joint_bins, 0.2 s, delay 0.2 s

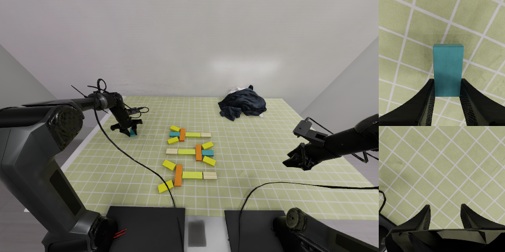R joints -34 72 -46 17 65 -81, 200 -368 117, 18 16 -97, 64 -77 -1, 45. L joints 9 117 -84 -3 61 -12, 397 340 40, 0 0 -100, 34 -94 0, 28. Camera 16 28 504, 68 -1 -73, -1 -100 1

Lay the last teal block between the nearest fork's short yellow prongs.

128 128 128 128 128 128 117 120 115 146 126 123 149 0
